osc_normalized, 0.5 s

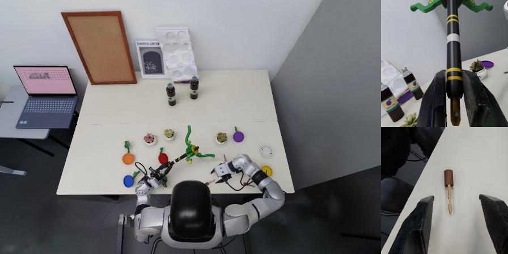R 197 -105 55, -31 65 -69, 91 42 -1, 46. L 232 114 139, 57 -74 35, -58 -67 -47, 15. Camera -9 14 1030, 44 1 -90, 3 -100 1

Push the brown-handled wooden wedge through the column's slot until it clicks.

[-0.021, 0.035, -0.059, -0.016, -0.010, 0.033, -0.13, 0.000, 0.000, 0.000, 0.000, 0.000, 0.000, 1.00]
